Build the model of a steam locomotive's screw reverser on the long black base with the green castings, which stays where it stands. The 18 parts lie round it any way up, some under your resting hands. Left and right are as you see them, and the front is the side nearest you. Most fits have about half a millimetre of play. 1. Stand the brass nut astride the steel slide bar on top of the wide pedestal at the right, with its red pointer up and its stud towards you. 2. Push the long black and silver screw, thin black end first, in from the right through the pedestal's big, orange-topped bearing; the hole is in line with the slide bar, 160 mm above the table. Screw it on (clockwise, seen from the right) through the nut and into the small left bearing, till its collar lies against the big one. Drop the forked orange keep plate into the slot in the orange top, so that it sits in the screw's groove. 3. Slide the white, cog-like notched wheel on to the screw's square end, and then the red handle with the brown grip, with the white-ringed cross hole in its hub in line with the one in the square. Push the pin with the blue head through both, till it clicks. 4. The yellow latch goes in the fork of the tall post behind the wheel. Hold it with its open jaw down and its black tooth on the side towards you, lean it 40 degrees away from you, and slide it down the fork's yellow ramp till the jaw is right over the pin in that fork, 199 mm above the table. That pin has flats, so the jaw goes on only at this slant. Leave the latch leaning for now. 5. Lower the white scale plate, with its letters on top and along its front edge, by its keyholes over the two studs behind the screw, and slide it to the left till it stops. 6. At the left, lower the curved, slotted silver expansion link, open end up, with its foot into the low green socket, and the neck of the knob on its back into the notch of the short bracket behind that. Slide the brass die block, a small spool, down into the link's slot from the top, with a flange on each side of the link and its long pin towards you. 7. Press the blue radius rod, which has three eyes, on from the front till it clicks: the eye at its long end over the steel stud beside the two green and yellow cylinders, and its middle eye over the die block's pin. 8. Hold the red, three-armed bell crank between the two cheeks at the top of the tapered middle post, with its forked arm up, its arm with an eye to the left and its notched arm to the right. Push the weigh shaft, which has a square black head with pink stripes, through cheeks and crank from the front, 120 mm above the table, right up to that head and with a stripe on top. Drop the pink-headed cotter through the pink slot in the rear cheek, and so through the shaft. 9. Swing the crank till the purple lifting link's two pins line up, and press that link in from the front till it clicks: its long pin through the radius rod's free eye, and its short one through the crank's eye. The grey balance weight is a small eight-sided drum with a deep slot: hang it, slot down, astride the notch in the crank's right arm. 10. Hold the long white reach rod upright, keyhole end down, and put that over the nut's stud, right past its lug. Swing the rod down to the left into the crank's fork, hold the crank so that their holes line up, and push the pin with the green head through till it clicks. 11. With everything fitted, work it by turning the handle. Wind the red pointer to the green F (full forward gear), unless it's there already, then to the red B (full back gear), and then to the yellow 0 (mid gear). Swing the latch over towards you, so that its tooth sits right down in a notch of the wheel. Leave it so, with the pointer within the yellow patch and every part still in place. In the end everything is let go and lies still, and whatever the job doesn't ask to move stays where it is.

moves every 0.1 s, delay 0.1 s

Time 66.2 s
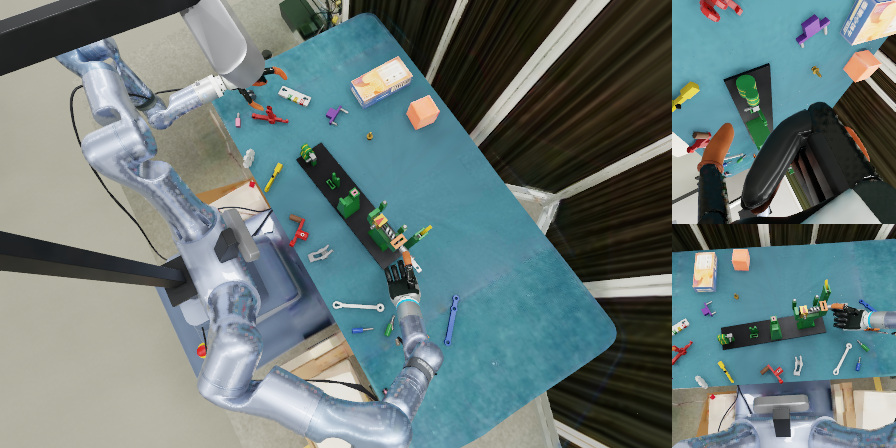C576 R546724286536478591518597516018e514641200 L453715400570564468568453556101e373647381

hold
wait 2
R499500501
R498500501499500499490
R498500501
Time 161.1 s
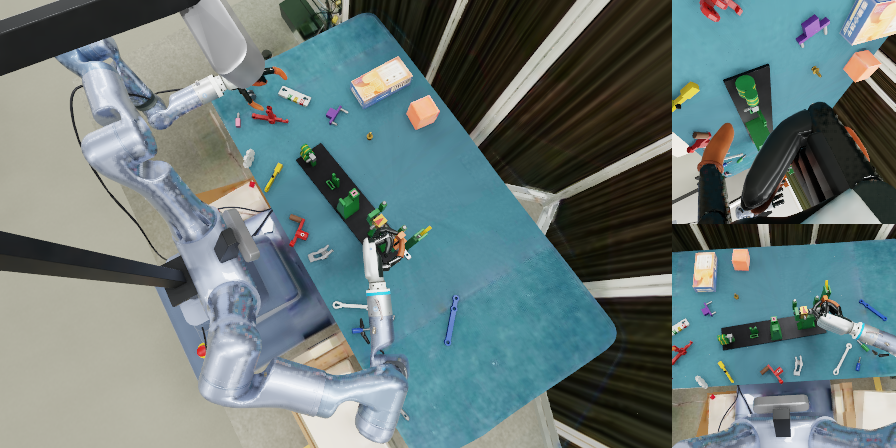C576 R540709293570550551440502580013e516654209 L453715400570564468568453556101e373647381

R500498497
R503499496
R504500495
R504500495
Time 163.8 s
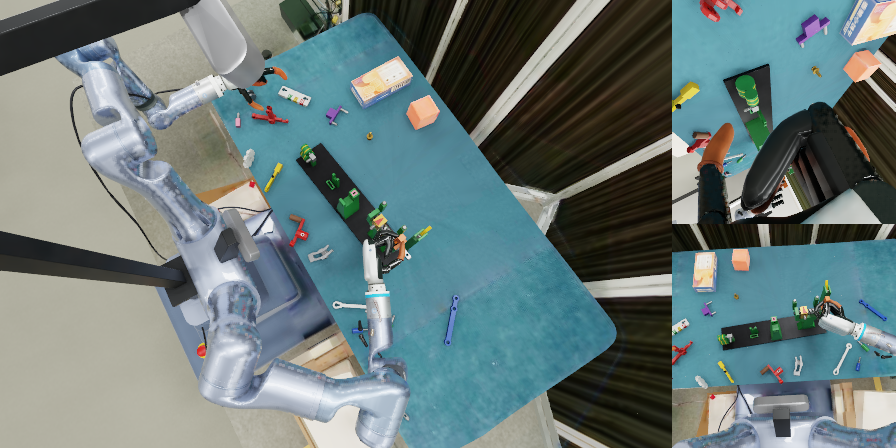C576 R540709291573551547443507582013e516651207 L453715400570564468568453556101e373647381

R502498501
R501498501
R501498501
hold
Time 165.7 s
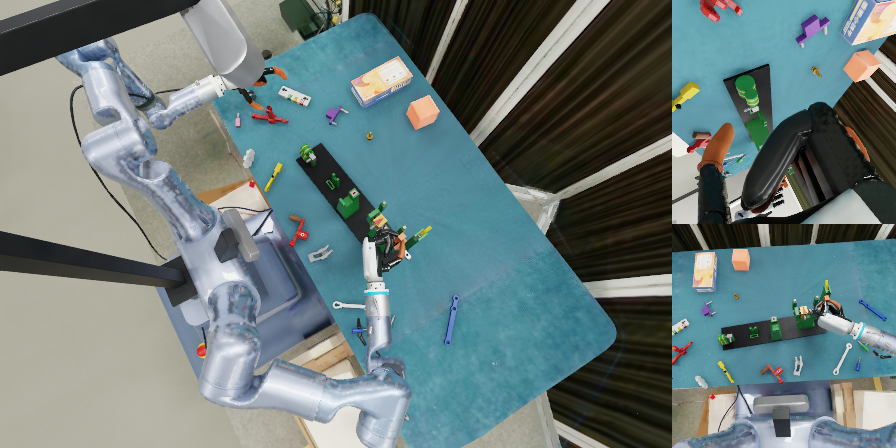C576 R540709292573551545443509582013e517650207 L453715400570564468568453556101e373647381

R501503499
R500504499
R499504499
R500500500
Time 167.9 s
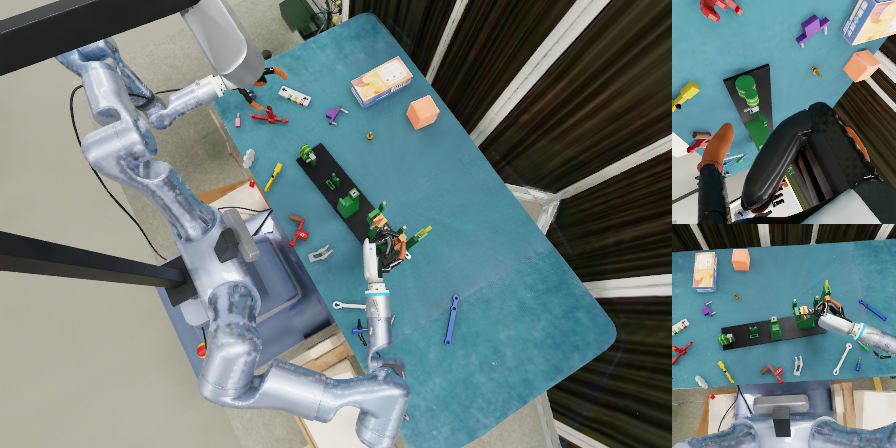C576 R541709292574550546444508582013e516651207 L453715400570564468568453556101e373647381

R500500500
hold
hold
hold
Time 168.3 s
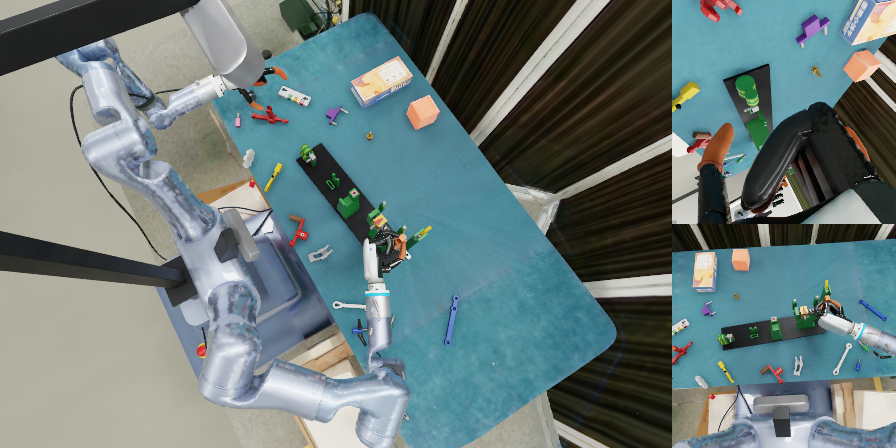C576 R541709292574549546444508582013e516651207 L453715400570564468568453556101e373647381

hold
R500498500
R500496500
R500498501
R499500502
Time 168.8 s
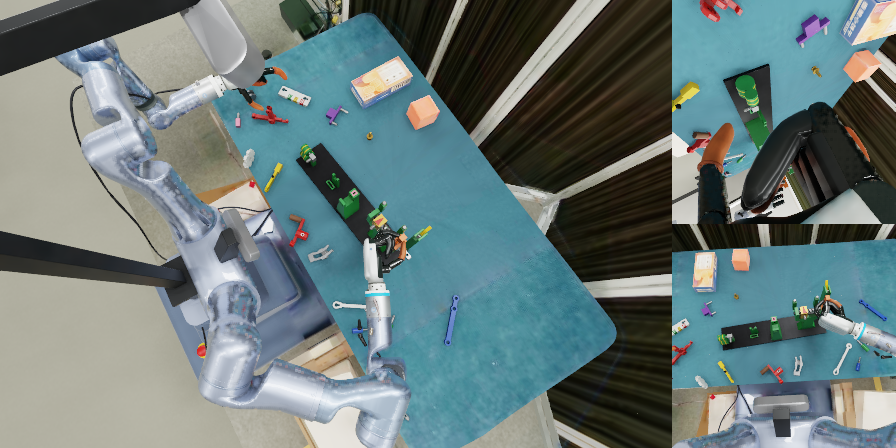C576 R541708291574550546444508582013e516650207 L453715400570564468568453556101e373647381

hold
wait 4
R500501500
R500502500
R500503500
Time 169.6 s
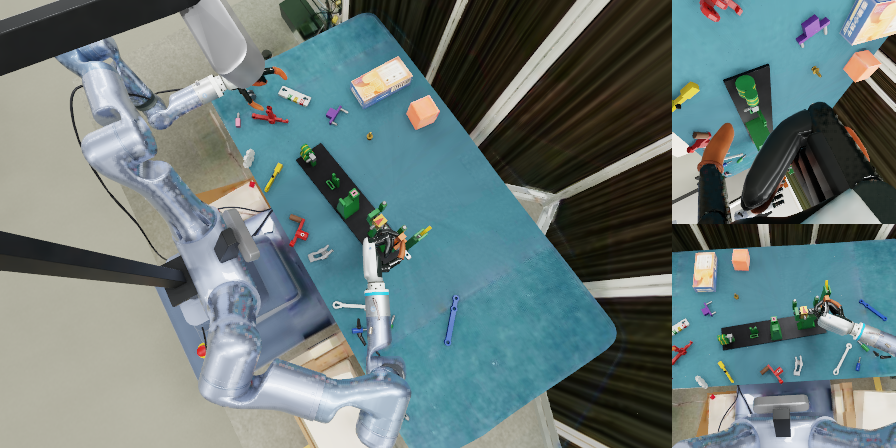C576 R540709292574550546444508582013e517650207 L453715400570564468568453556101e373647381

R501503499
R501503499
R501504498
R500500500
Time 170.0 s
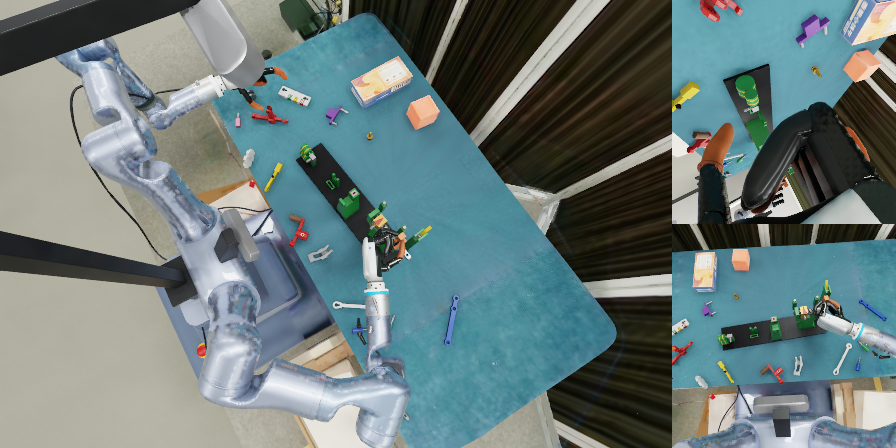C576 R540709292574549546443508582013e517651208 L453715400570564468568453556101e373647381

hold
hold
hold
hold
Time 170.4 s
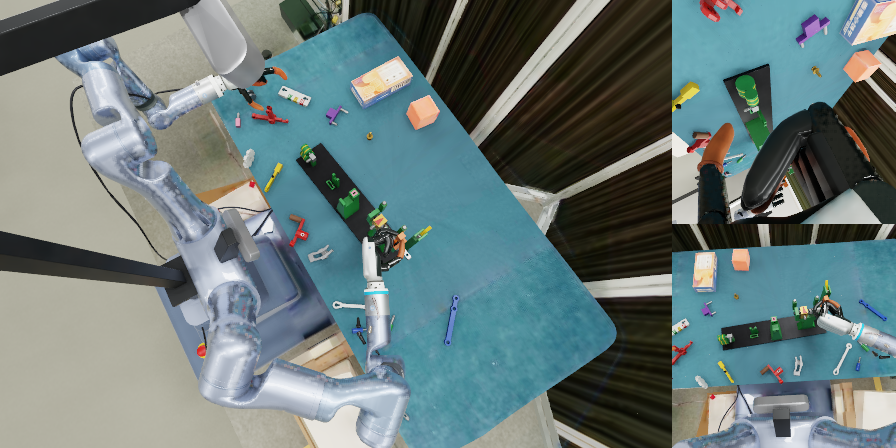C576 R540709292574550546444508582013e517651207 L453715400570564468568453556101e373647381

R501499499
R500497500
R500497499
R501499498
R502499497
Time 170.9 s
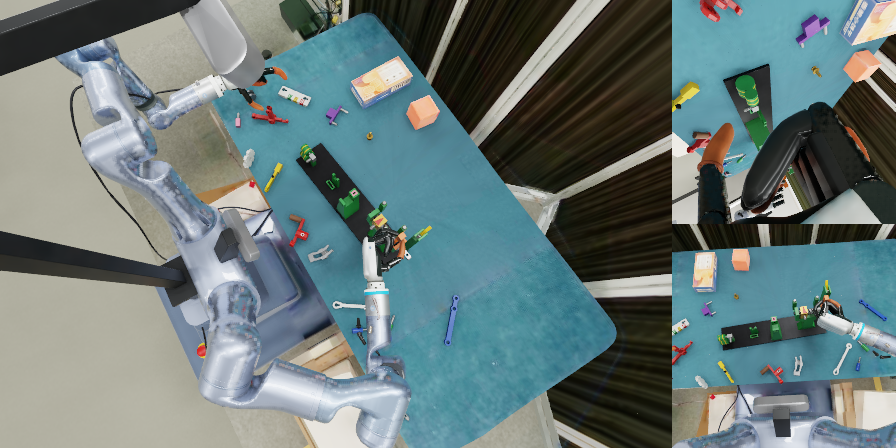C576 R540709292574550545444508582013e517650207 L453715400570564468568453556101e373647381

R502500496
R501500496
R500500498
hold
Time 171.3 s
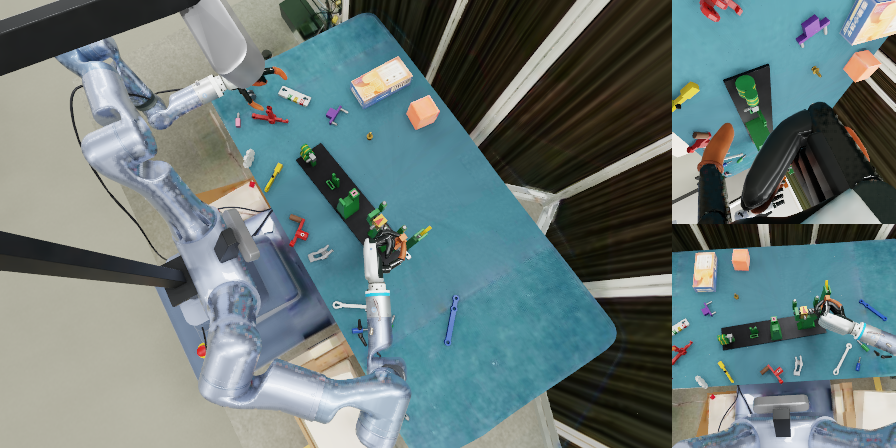C576 R541708291574550545444508582013e516650207 L453715400570564468568453556101e373647381

hold
R500501499
R500502499
R500503499
R499503499
R499503499
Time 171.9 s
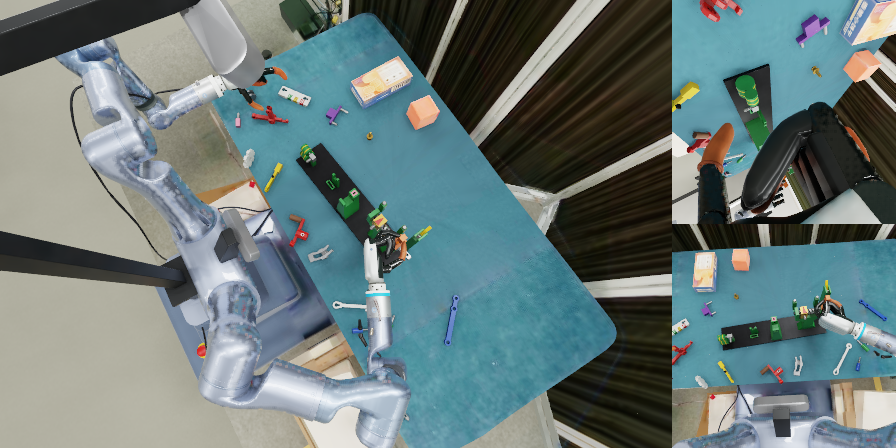C576 R541709291574550545444508582013e516651207 L453715400570564468568453556101e373647381

R500503499
R500503499
R500503499
R500503499
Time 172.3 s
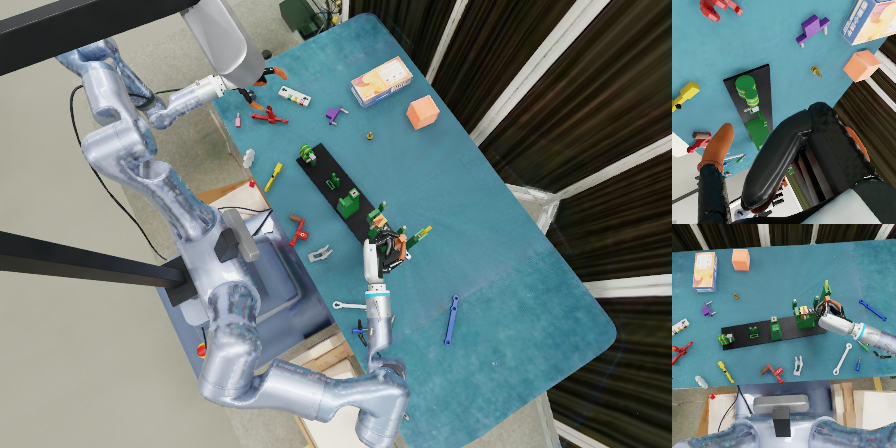C576 R541710291574550546444508582013e516652207 L453715400570564468568453556101e373647381

R500503499
R500504499
R500504499
R500503499
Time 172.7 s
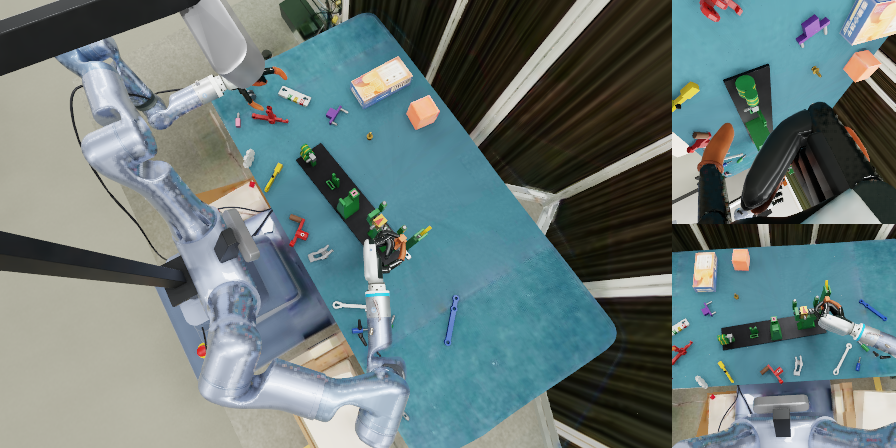C576 R541711291574549546444508582013e516652207 L453715400570564468568453556101e373647381

hold
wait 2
R500503499498500500491
R499505500497500499491
R500500500500500500491
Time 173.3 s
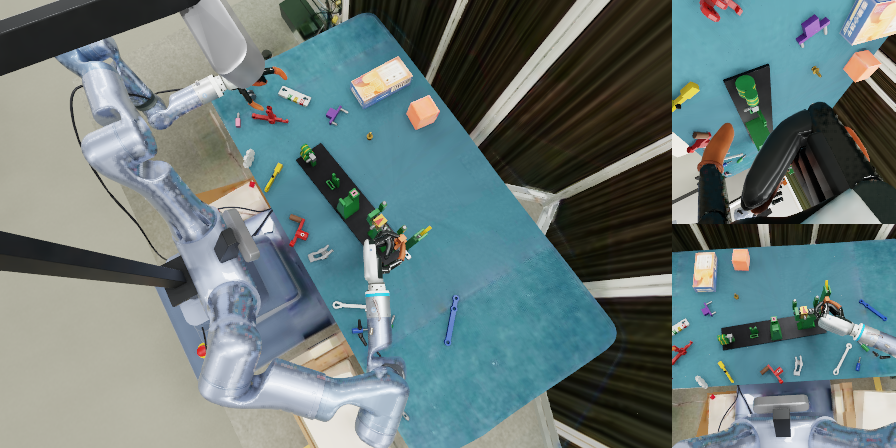C576 R541711291574549545444509582013e516653207 L453715400570564468568453556101e373647381

R500500500500500500491
hold
hold
hold
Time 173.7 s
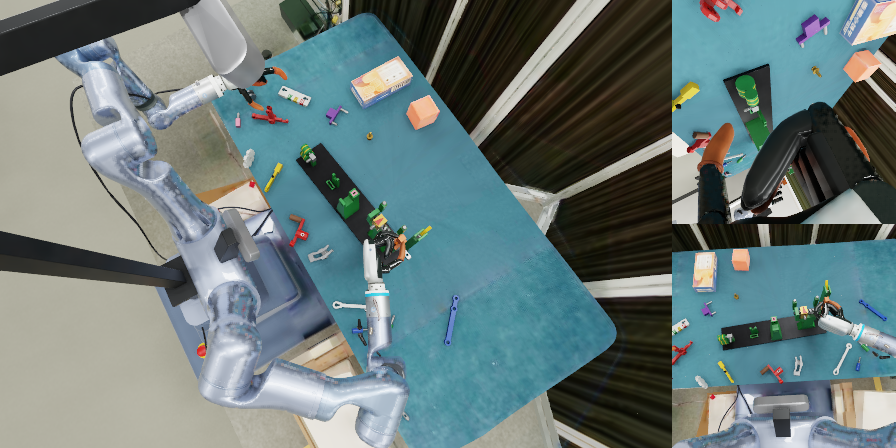C576 R541711291574549545444510582013e516652208 L453715400570564468568453556101e373647381

R500501501
R499502501498500500491
R499502501
R499502501
R499503500
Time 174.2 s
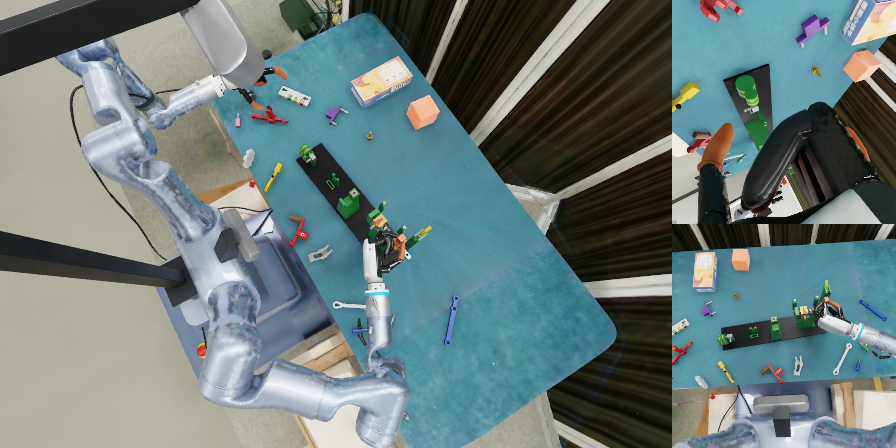C576 R541712292574550544444511582013e517652208 L453715400570564468568453556101e373647381

R500504500
R499504500
R499503500
R500504500
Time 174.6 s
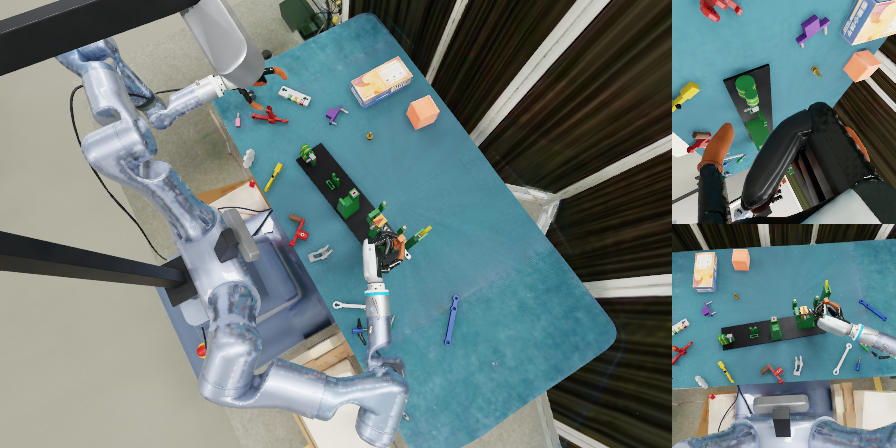C576 R541713292574550544444511582013e516653208 L453715400570564468568453556101e373647381

R500505500
R499505500
R499506500
R499507500
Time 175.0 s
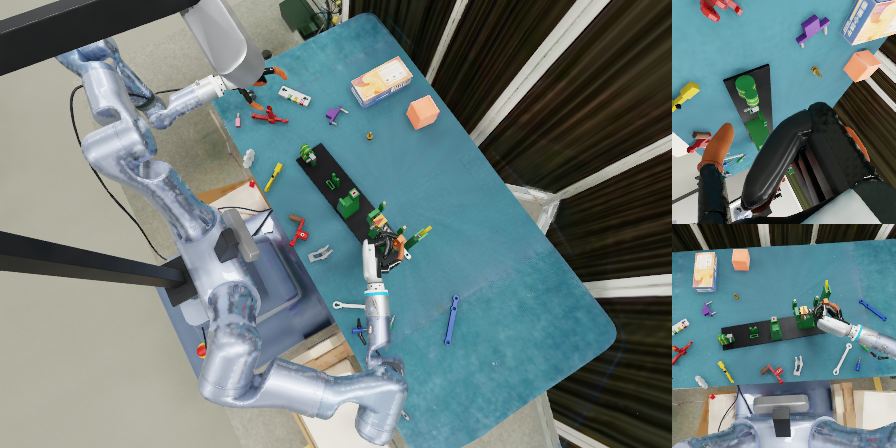C576 R541715292574550544444511582013e516654208 L453715400570564468568453556101e373647381

R499508500
R499506500
R500500500
R500500500
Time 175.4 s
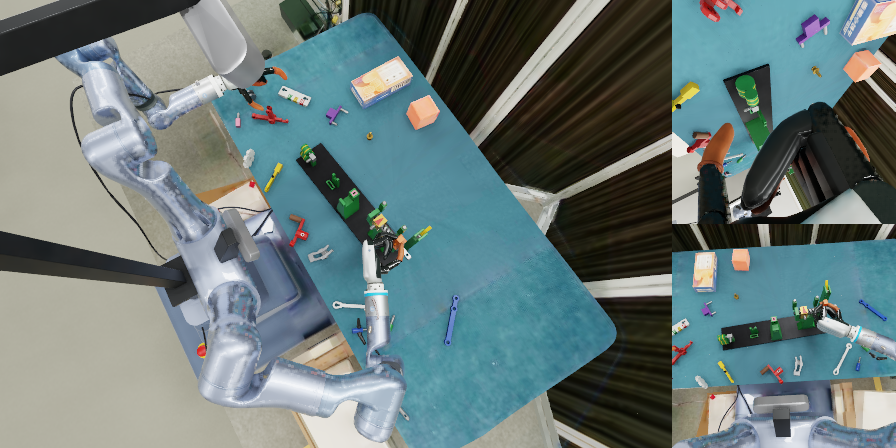C576 R541716292574550544444511582013e516656208 L453715400570564468568453556101e373647381

hold
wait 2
R500501500
R500502500
R500503500
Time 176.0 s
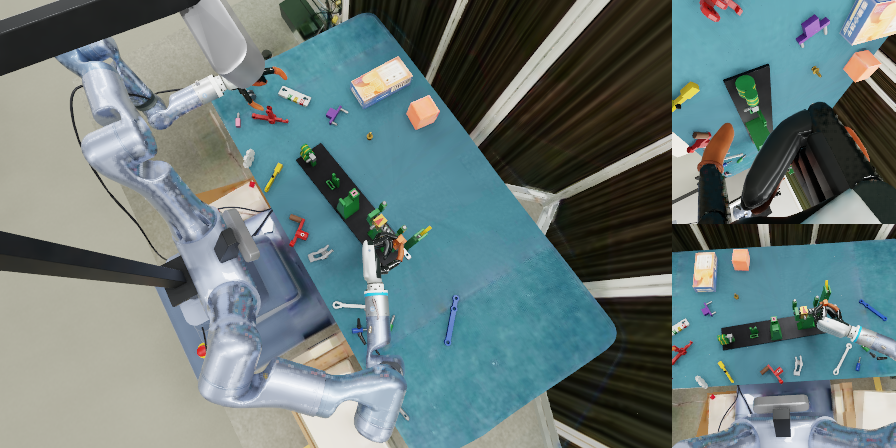C576 R541716292574550544444511582013e516656208 L453715400570564468568453556101e373647381

R500503500
R500503501
R500500500
hold
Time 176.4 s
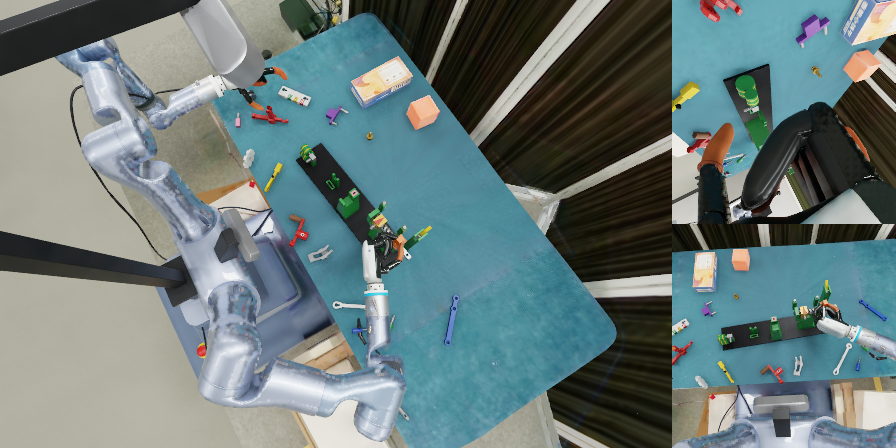C576 R541717292574550545444511582013e516657208 L453715400570564468568453556101e373647381

hold
hold
hold
R500500500500500500514
R500500500500500500513
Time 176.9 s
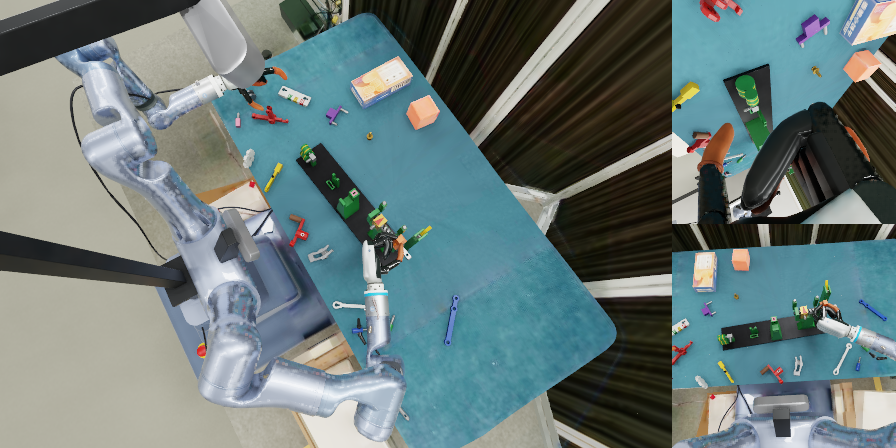C576 R541717292574550544444511582013e516657208 L453715400570564468568453556101e373647381

R500500500500500500509
hold
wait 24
R492494495 L497504496502503503483
R485489489 L494508493503506505483
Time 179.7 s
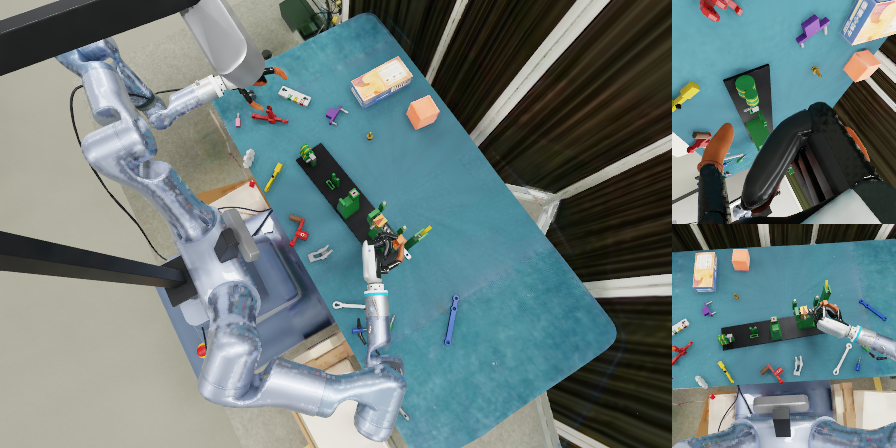C576 R540716291574550544444511582016e516656208 L453715400570564468569453556097e373647382

R488486478501501502500 L492511491504508507480
R493484471503502505500 L491512491506509508486
R497485471503503505500 L492511491506509507500
R499486471503503505500 L492511491505508507485
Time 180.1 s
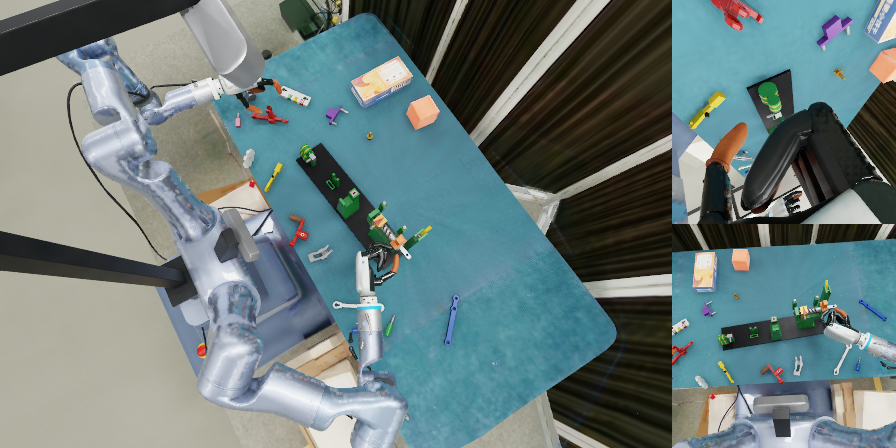C576 R536710282573552545445506583016e514651201 L449719396559572465579457544071e373645382

R501486468504503507500e489492477 L491512491505509508485
R503485466504504508500e487492476 L491512491506509508500
R503490480502503503500 L495507495504505504500
R502490481503502503500 L495507494503505504485
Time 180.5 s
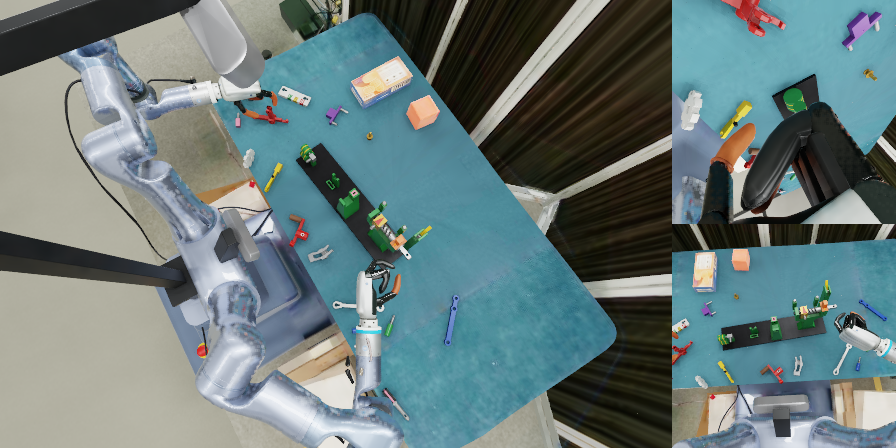C576 R536705270570557544449497586016e510647193 L446724392548580465587462532055e374643382

R501487473505503507500 L492510492505508506485
R504485466504504507500 L491511490506510508500
R502492480502502504500 L495507495504506505500
R502491480503503504500 L495506495503505504484
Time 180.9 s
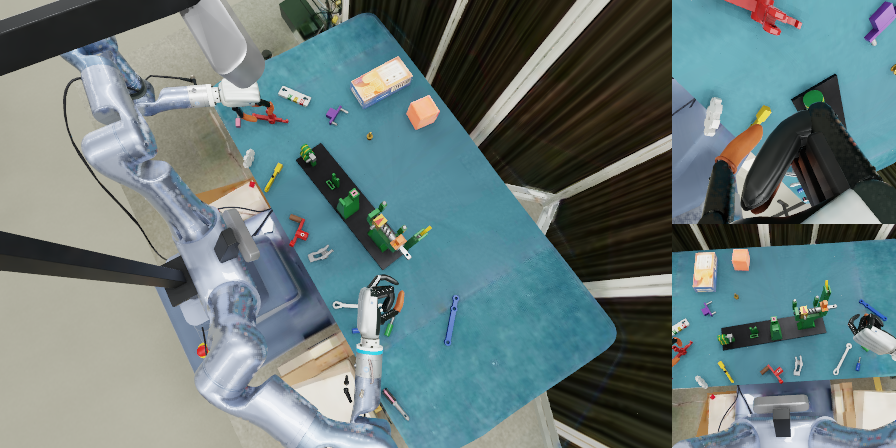C576 R537700260566560545453487587016e507645189 L443727389538586466592468521040e375642383

R502488472504503507500 L492510492505507506484
R503485466504504507500 L491512490506509507500
R502491480502503503500e489495488 L495507495504506504500
R502491480502503504500e488496487 L494507494504506505500
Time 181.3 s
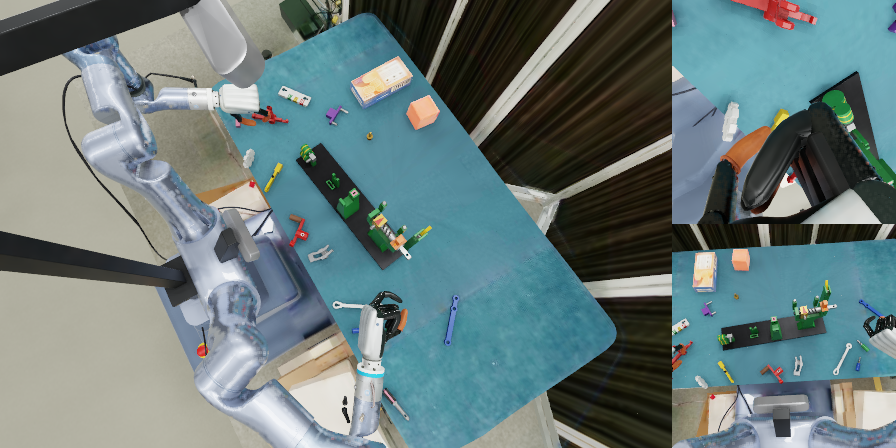C576 R537696250562564545458478588016e504643185 L441731386528591468596474510024e377641383

R502488473503503506500 L491511491507509507500
R503487471503503505500 L492511490506509507500
R503489476502502503500 L491512489506510508500
R503490478502502502500 L488515487509513509500
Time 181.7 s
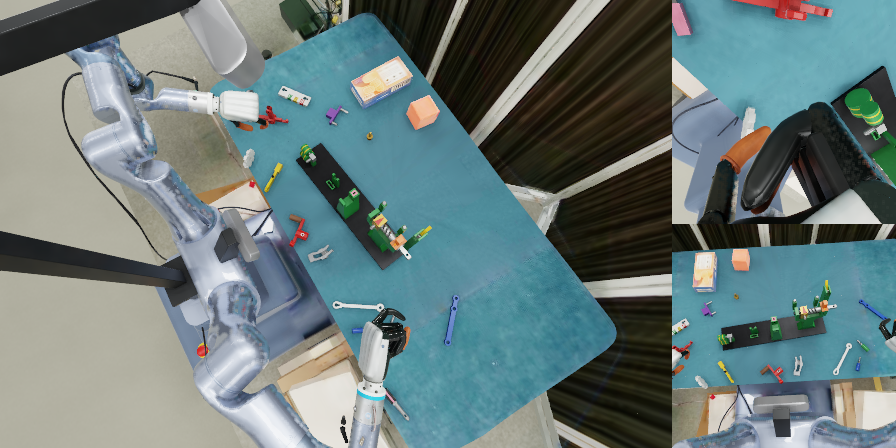C576 R537691240558567546463471588016e499641180 L437735383516595474598483496023e378640384

R502494486e489498490 L487517486509514510500
R501498495e490499491 L487516485509513510500
L489516487508512508500
L491515489505509506500
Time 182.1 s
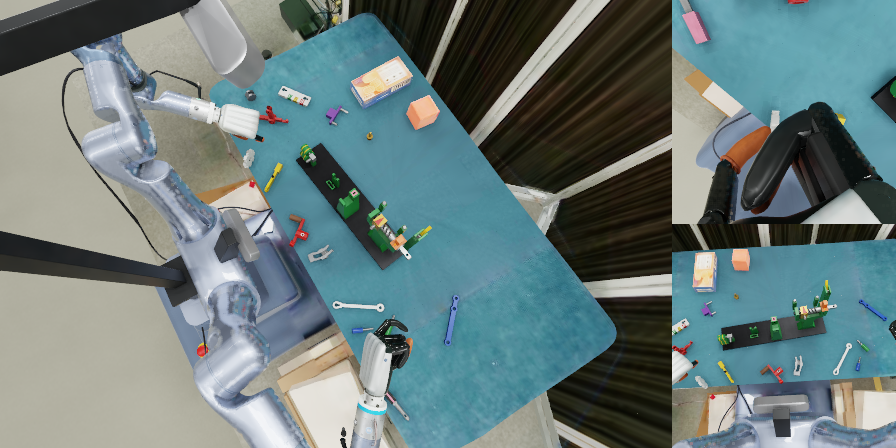C576 R538689235558567547465469588016e496641178 L432742378499599487597498476023e381638384

L494513492504507504500
L496508494503504503500
L498508496
L499508498
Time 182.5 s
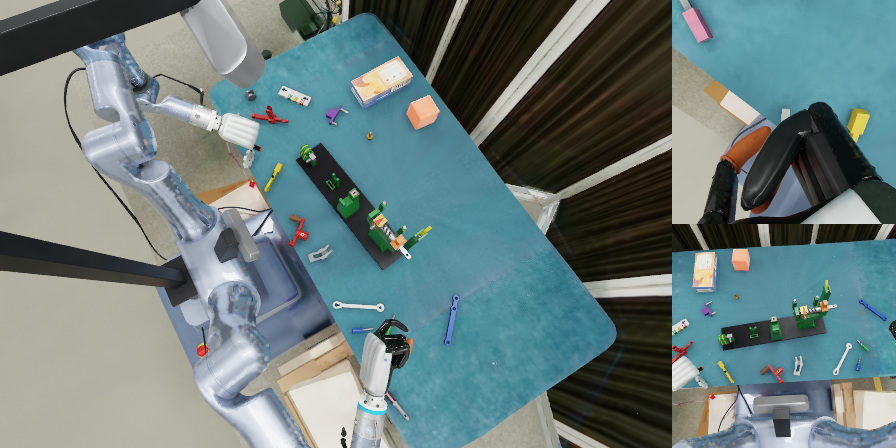C576 R538689235558567546465469588016e496641177 L430747375492599493594505467023e381639385

Re494500495 L499509499
Re493500494 L499508499500501500500
L499507499
L499507499
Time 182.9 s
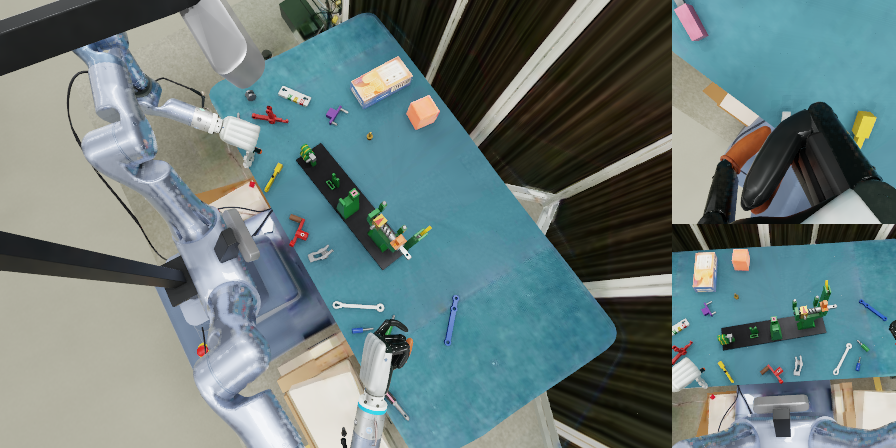C576 R538689235558567546465469588016e494641176 L429750375492599493594505467023e381642385

L499506498
L500503498
hold
hold
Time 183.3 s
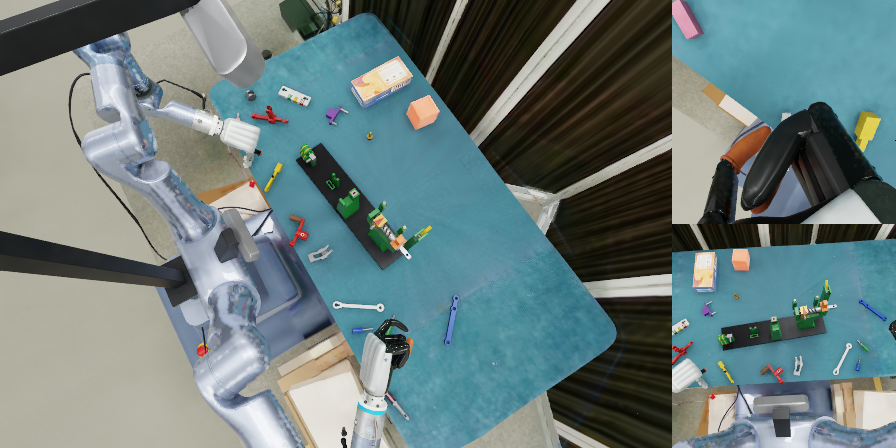C576 R538689235558567546465469588016e494641176 L429752374492599493594505467023e381644385

hold
L500504500
L500506500
L499506499
L499505499
L500504500
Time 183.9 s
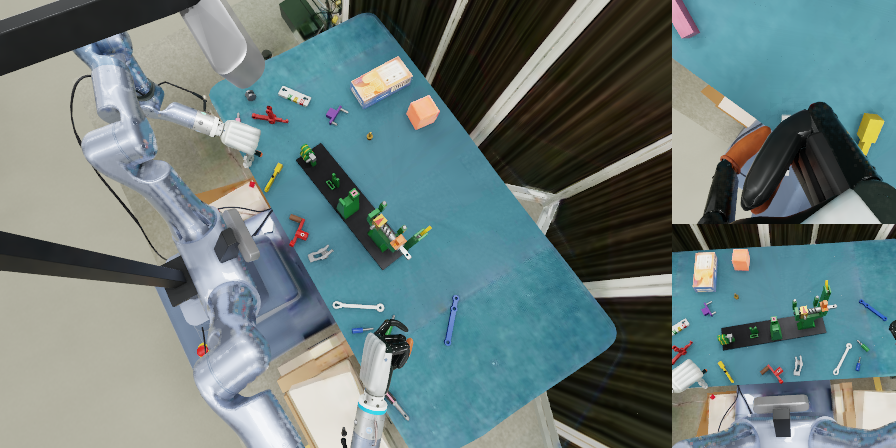C576 R538689235558567546465469588016e494641176 L429754374492599493594505466023e381646385

L500504500
L500502500
hold
hold
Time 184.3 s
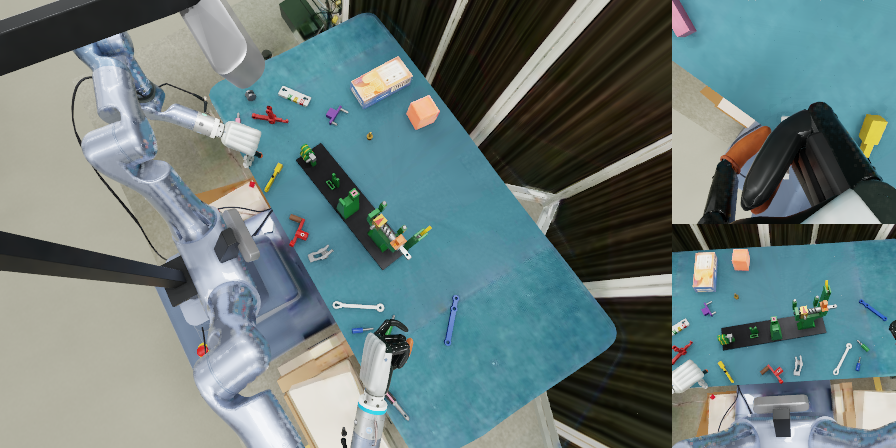C576 R538689235558567546465469588016e494641176 L429755374492599493594505466023e381647385

hold
L500501501500500501489
L500503501500500501489
L500502501500500500486
L500501500500500500490
hold
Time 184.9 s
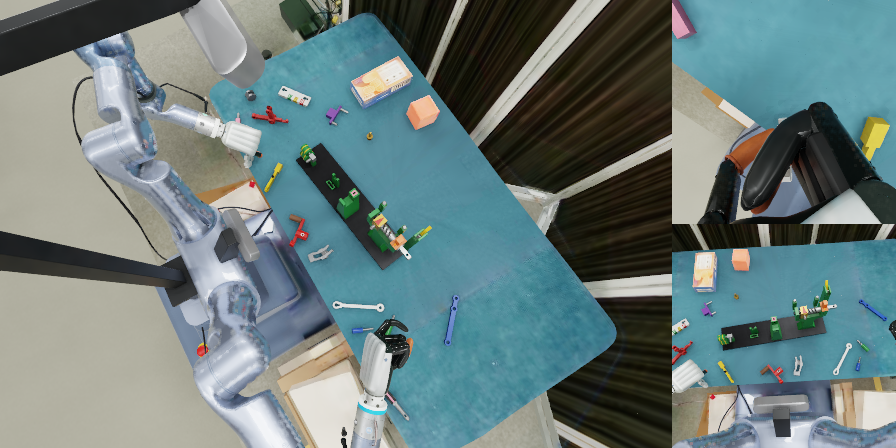C576 R538689235558567546465469588016e494641176 L429755374491599493594506466009e381647385

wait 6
L500489500
L500477500
L507471495495504500496
L512471488490508500496
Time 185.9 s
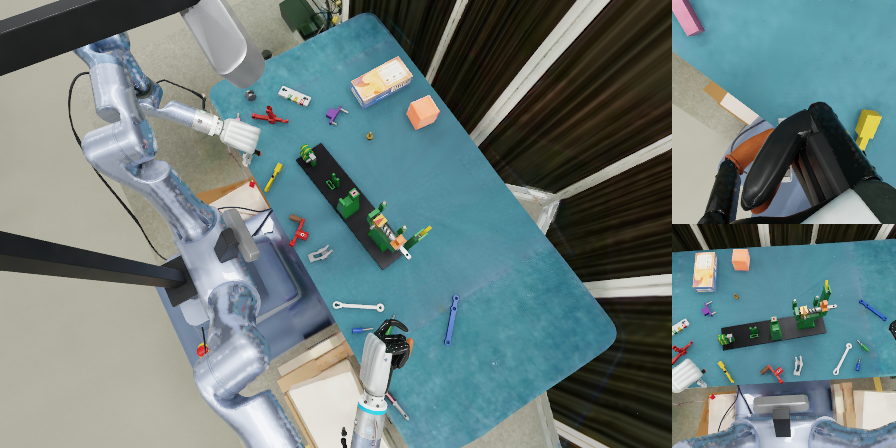C576 R538689235558567546465469588016e494641176 L429750373490599490594506466009e383642385

L517474486489511501496
L517479484488511503496
L519481483488512505496
L519481482488513506496
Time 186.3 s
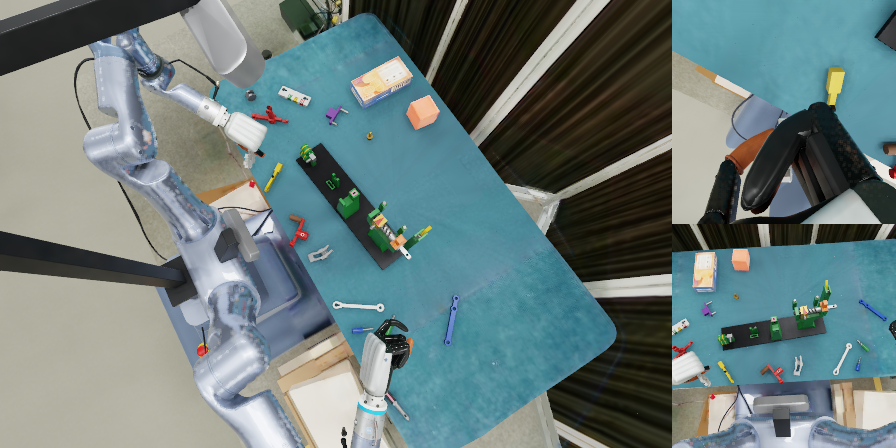C576 R538689235558567546465469588016e494641176 L436740366484595473588502453009e393633386

L520480482490513507496
L519480481492512509496
L520480480493512510496
L521480480494512511496
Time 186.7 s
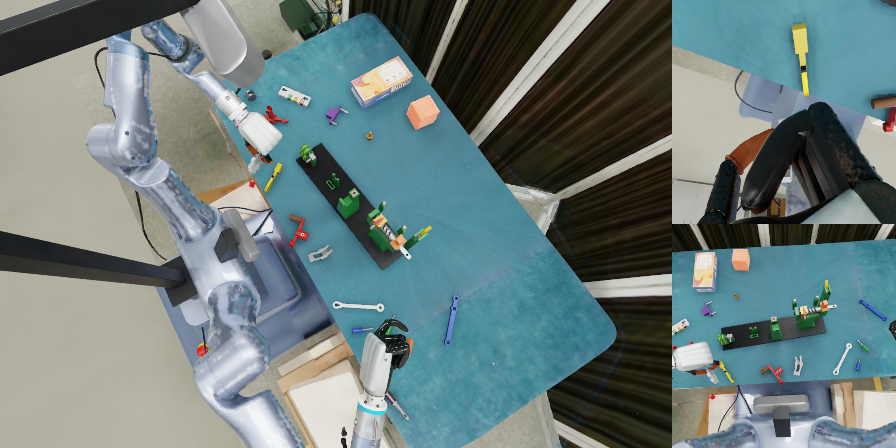C576 R538689235558567546465469588016e494641176 L443732357466586461579504439009e407627385

L522479479497512513496
L522478478499511514496
L523478477501510514496
L523478477502510514496
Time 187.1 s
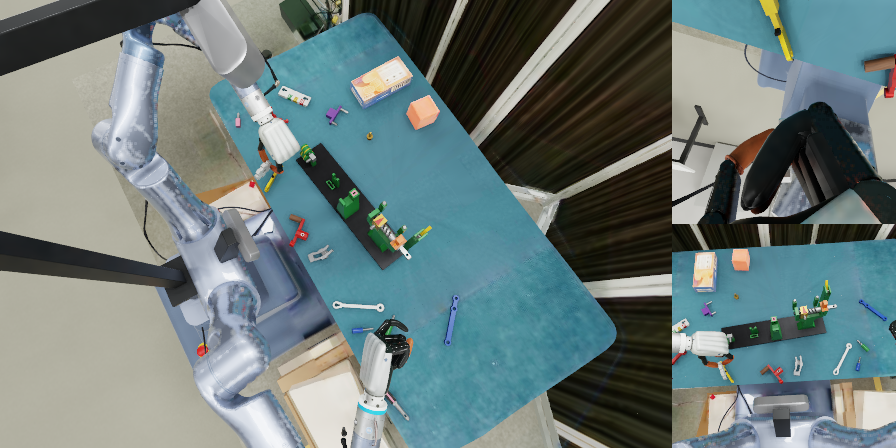C576 R538689235558567546465469588016e494641176 L452723347443574463568516429009e423618378

L524477476505508514496
L524477474508507515496
L524477473510506513496
L525477473512505512496
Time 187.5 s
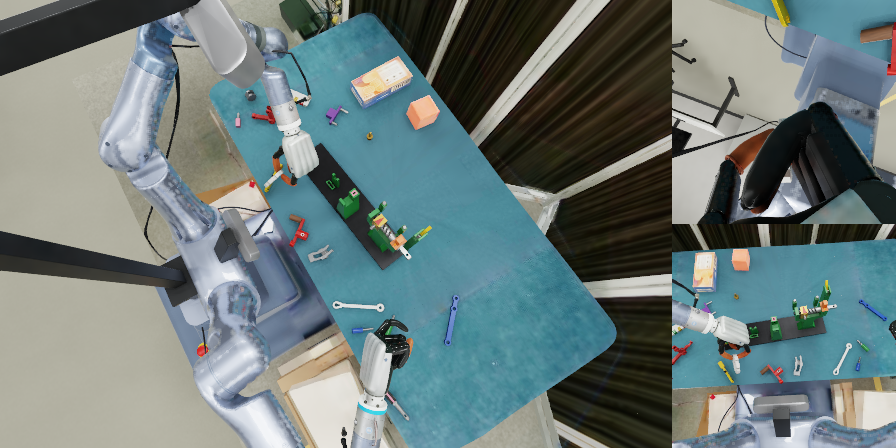C576 R538689235558567546465469588016e494641176 L462713336425560473556536426009e437609363

L525476473515502510496
L525476473516501508496
L523477475516499505496
L522479476516498502496
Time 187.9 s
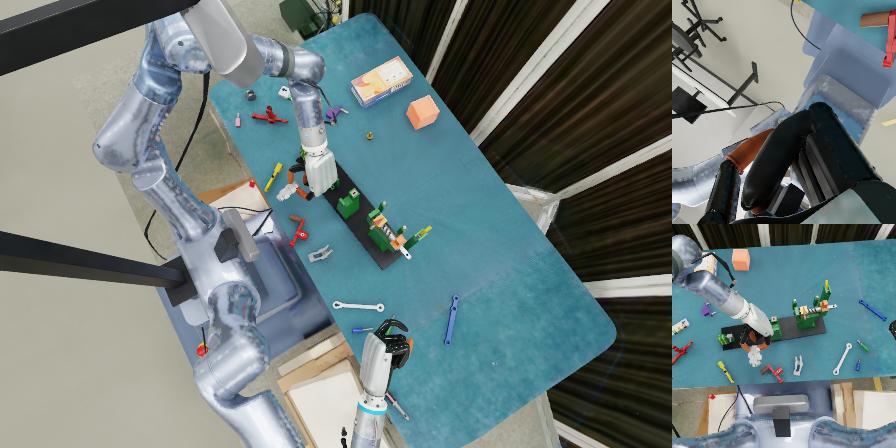C576 R538689235558567546465469588016e494641176 L472703324417553483550559436009e445602342

L517484482512498500496
L512488487509499499496
L505494495505500500496
L502498499
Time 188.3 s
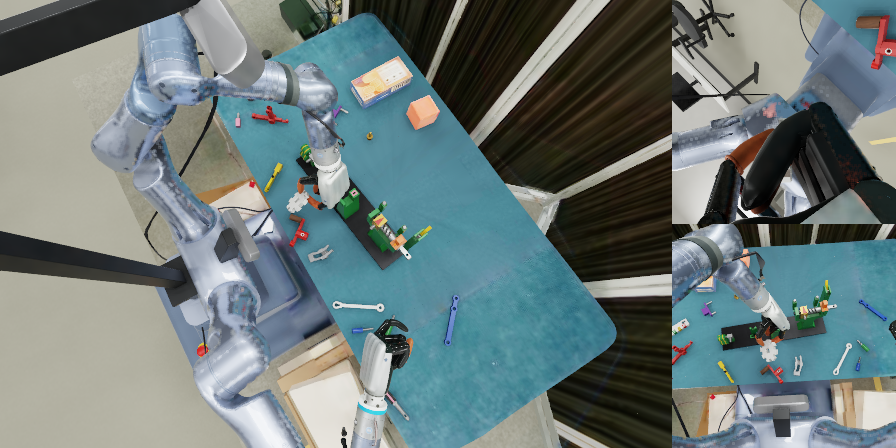C576 R538689235558567546465469588016e494641176 L479697317417554488552568448009e445598328

hold
hold
hold
hold
hold
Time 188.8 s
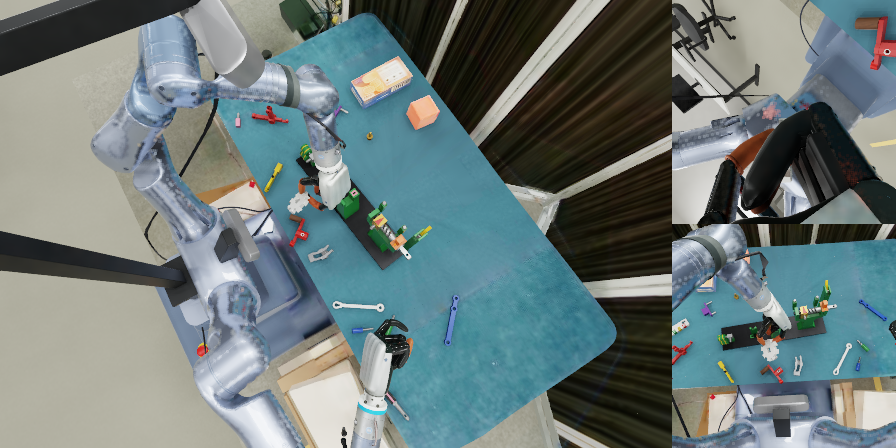C576 R538689235558567546465469588016e494641176 L479696317417554489551568448009e445598327

hold
hold
R492502509499497499514
R484503517497494498514
R478504524497491497519
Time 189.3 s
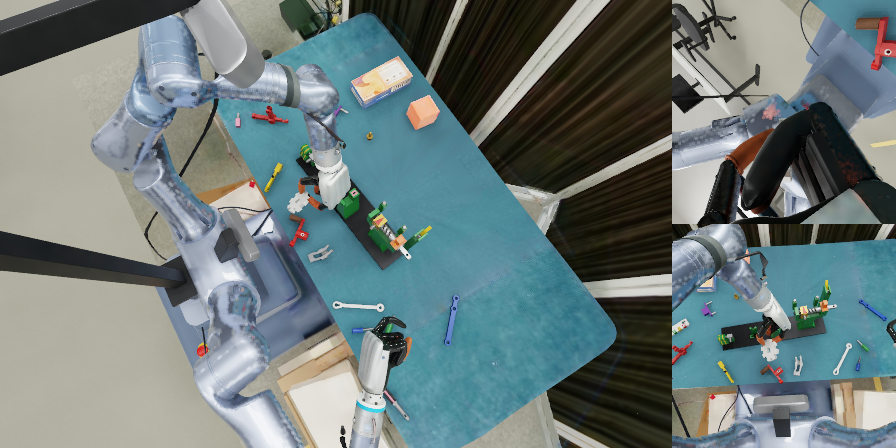C576 R536690238558567547462471588024e495641176 L479696317417554489551568448009e445598327

R476505525498491495515
R475506526499490495508e500502500
R475506526499490494515e500506499
R476505526500491490515
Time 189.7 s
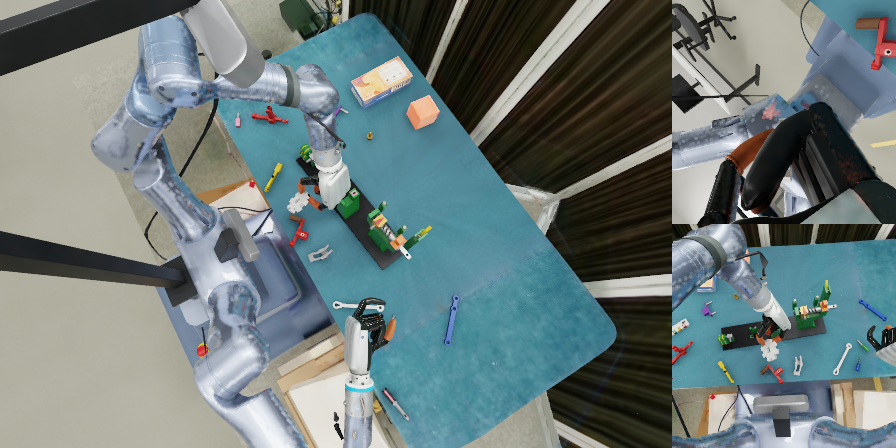C576 R526691248556564552449477583039e496640177 L479696317417554489551569448009e445598327

R478505523501492492509
R478505524501491490515
R476505525502491487514
R482503518502493492509
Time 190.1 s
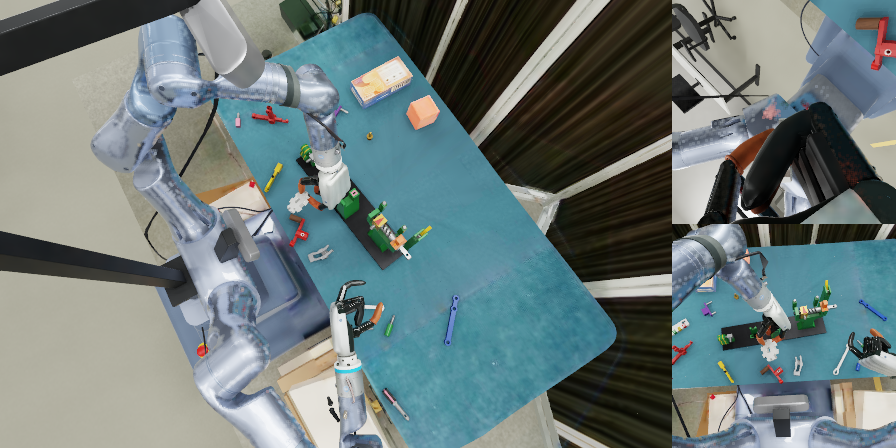C576 R517693258560554560436486576055e497644178 L479696317417554489551569448009e445598327

R483503518502494490515
R480503523503494484515e499516500
R476505525504493484509e498520500
R478505523504494483500
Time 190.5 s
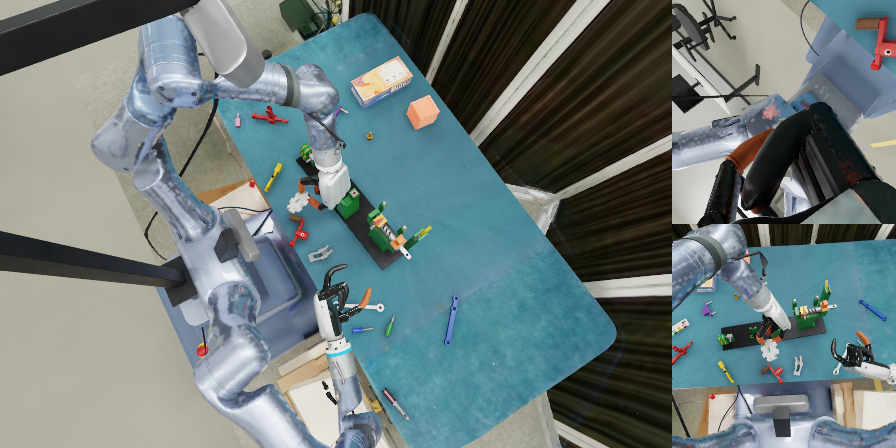C576 R509695266563540567428497569068e498649179 L479696317417554489551569448009e445598327

R479505522504495483500
R479504522505496483500
R480504521505497483500
R481504520504497483500
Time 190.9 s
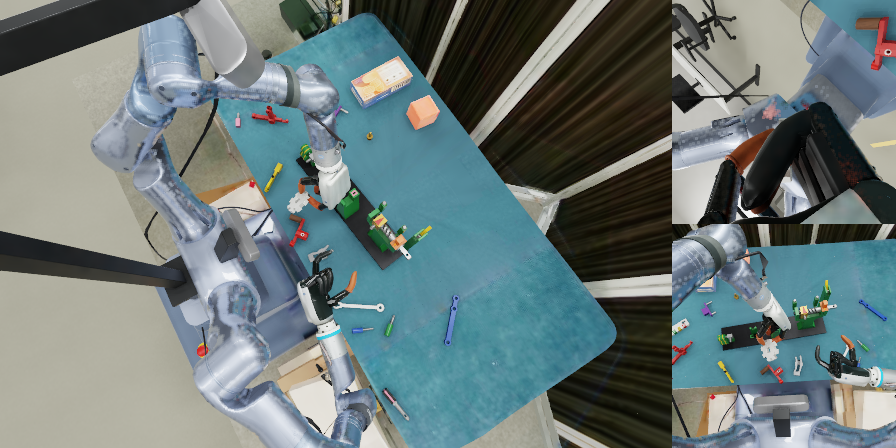C576 R501697275566518573425513565069e498657181 L479696317417554489551569448009e445598327

R481503520504498482500
R481503520505499482500e492520499
R482503519505500483500e489521499
R484503517504501482500
